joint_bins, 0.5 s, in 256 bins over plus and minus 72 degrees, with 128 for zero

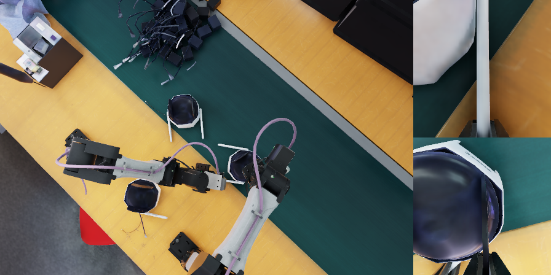R joints 8 108 90 -71 0 25, 354 -230 136, 2 0 -100, -29 -96 0, 3. L joints -60 121 61 14 -3 -3, 258 -148 19, 40 -57 -71, -82 -57 0, 7. Camera 277 -105 983, 7 10 -99, 68 -73 -2

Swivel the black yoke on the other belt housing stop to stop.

134 123 122 128 129 185 0 128 128 129 127 128 128 12
